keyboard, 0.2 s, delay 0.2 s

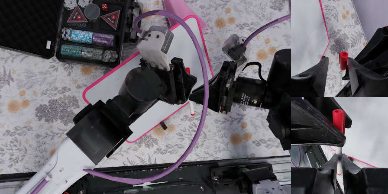R 110 527 44, -90 37 22, 42 62 67, 9. L 85 504 83, 67 47 58, 72 -61 -33, 33. Camera 754, -1 100 7, 100 1 0

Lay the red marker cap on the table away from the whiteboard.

R> x9 L> f1 x7
